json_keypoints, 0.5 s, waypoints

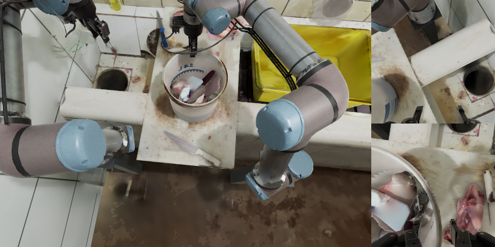R 442 25 277, -6 -1 -100, 99 14 -6, 46. L 378 374 395, -5 -8 -100, 47 88 -9, 48. Camera -147 5 1063, 30 2 -95, 10 -100 1
{"right": {"points": [448.9, 26.6, 396.9, 409.2, 20.8, 279.1, 474.0, 29.8, 275.1]}, "left": {"points": [383.7, 383.3, 514.4, 394.0, 403.7, 391.8, 362.2, 343.6, 398.1]}}

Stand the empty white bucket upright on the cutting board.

{"right": {"points": [449.1, 24.1, 342.0, 415.2, 19.5, 223.8, 469.2, 27.4, 220.6]}, "left": {"points": [383.7, 382.9, 514.5, 394.0, 403.4, 391.9, 362.3, 343.5, 398.1]}}
